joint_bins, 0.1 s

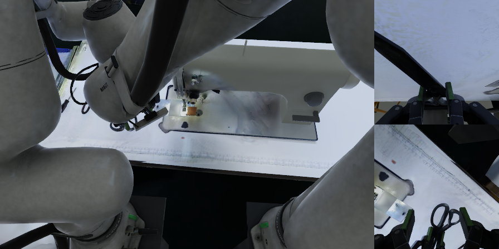R joints 44 4 13 -141 -1 145 -161, 260 175 121, -1 1 -100, -65 76 1, 73. L joints 6 28 1 -125 -2 116 1, 378 266 17, -60 -10 -80, 16 -99 0, 35. Camera -105 0 723, 51 6 -86, 6 -100 -3

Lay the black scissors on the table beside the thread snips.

128 128 128 128 128 128 128 204 128 129 128 128 128 128 128 146
